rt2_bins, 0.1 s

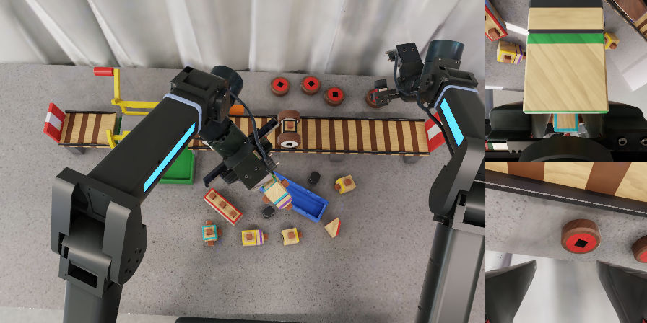R 608 -367 60, 49 8 -87, -16 99 0, 66. L 351 -32 187, -36 -57 -74, 57 -76 31, 31. Camera 150 3 845, 33 1 -94, -1 -100 -1

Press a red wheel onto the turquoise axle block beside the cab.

0 128 128 128 128 128 128 51 128 128 128 128 128 128 255
